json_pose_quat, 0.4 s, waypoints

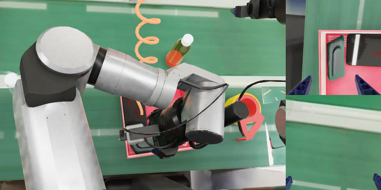R 543 -220 247, 58 9 -81, 16 -99 1, 103. L 172 77 146, -17 26 -95, 98 12 -14, 59. Camera 146 200 833, 22 -15 -96, -4 -99 14
{"right": {"position": [0.543, -0.220, 0.247], "rotation": [0.020, -0.949, -0.078, -0.305], "gripper": 0.103}, "left": {"position": [0.172, 0.077, 0.146], "rotation": [0.152, -0.663, -0.732, -0.041], "gripper": 0.059}}

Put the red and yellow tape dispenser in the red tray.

{"left": {"position": [0.176, 0.068, 0.150], "rotation": [0.136, -0.683, -0.718, 0.001], "gripper": 0.060}}
